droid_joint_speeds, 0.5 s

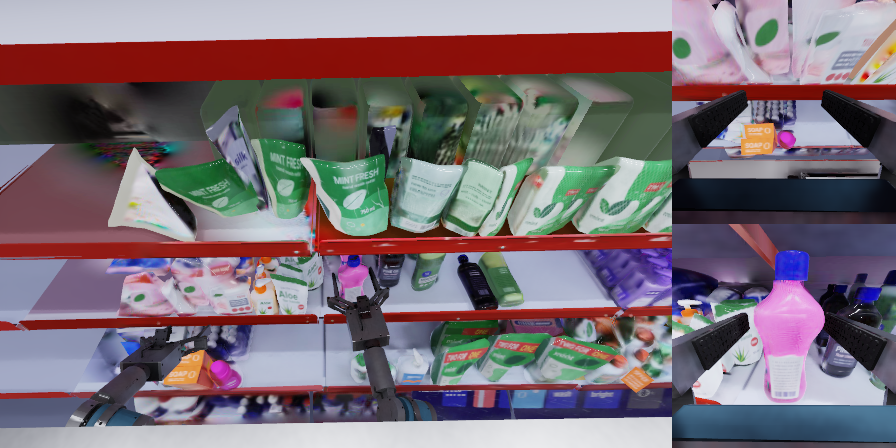R joints 100 -105 -107 -49 28 -26 -37, 566 -39 154, 98 15 -10, 15 -99 2, 92. L joints -59 -92 105 -119 24 41 -19, 456 386 67, 76 0 -65, 0 -100 0, 92. Torso joints 110. Base. Camera 49 -1 848, 71 0 -71, -1 -100 -1

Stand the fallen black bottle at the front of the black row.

[-0.55, -0.22, 0.22, -0.71, -0.01, 0.51, -0.40, 0.00, 0.00, 0.00, 0.00, 0.00, 0.00, 0.00, 0.00, 0.01, 0.000, 0.000, 0.000, 0.000]
